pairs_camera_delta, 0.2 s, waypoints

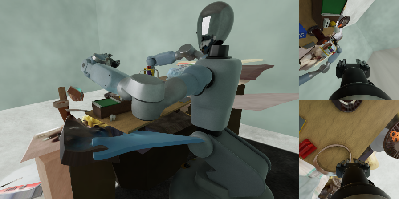R -7 -78 1622, -8 90 42, -100 -9 1, 21. L -203 -245 987, 12 -37 92, -82 -56 -12, 51. Camera 1052, -1 -96 -29

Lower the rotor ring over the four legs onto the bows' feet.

R: position x=+0 y=+8 z=+4 rotation rx=+0.2 ry=+0.2 rz=+0.0 grip=-1 | L: position x=+0 y=+0 z=+0
